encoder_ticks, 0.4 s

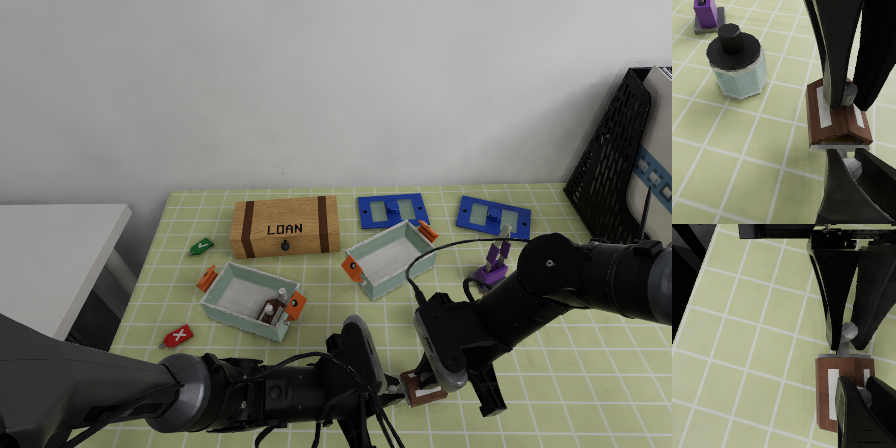R joints 32 93 -47 41 46 -101, 195 -59 76, -11 48 -87, 97 25 1, 11. L joints -46 99 -27 44 -36 -19, 185 -14 51, 20 -77 -60, -97 -24 -1, 11. Camera 13 42 567, 67 2 -74, 0 -100 -3
2408,3107,1514,2516,2572,894,11,1520,3178,1743,2545,1637,1831,11

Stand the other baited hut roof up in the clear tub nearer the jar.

2410,3106,1514,2518,2571,897,0,1517,3181,1740,2537,1637,1835,30
